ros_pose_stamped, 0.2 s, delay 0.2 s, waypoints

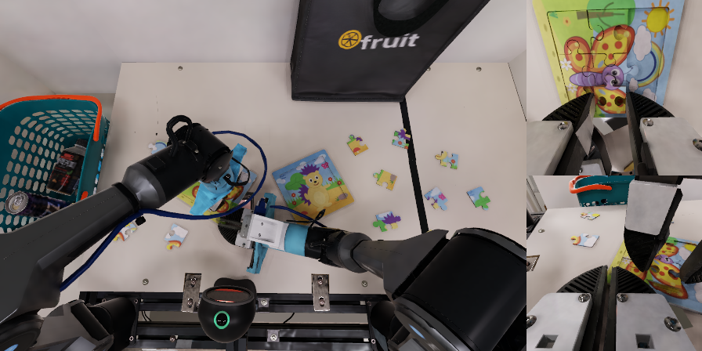R 194 63 21, 20 90 -38, 98 -21 1, 4. L 267 64 25, 1 2 -100, 85 -52 0, 38. Camera 143 -26 585, 28 1 -96, 1 -100 -1
right_pose: {position: {x: 0.1937, y: 0.0631, z: 0.0207}, orientation: {x: -0.645, y: -0.525, z: -0.435, w: 0.344}}
right_gripper: {position: 0.0041}
left_pose: {position: {x: 0.2667, y: 0.0637, z: 0.0253}, orientation: {x: -0.873, y: -0.488, z: -0.009, w: 0.007}}
left_gripper: {position: 0.0385}

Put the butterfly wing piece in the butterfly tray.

right_pose: {position: {x: 0.1867, y: 0.0503, z: -0.0057}, orientation: {x: -0.670, y: -0.534, z: -0.398, w: 0.327}}
right_gripper: {position: 0.0035}
left_pose: {position: {x: 0.2651, y: 0.0617, z: 0.0204}, orientation: {x: -0.873, y: -0.488, z: -0.012, w: 0.003}}
left_gripper: {position: 0.0330}
